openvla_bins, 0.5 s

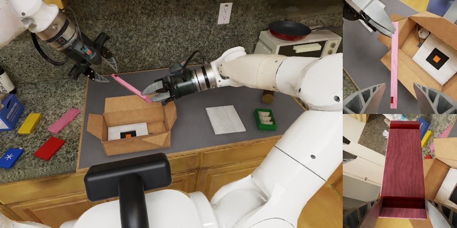R -75 -51 699, -95 28 16, 24 27 93, 52. L -181 -117 648, 40 41 82, -59 80 -11, 35. Camera 735, 0 -72 -69

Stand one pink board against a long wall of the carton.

121 131 123 126 121 128 32 128 128 128 128 128 128 102
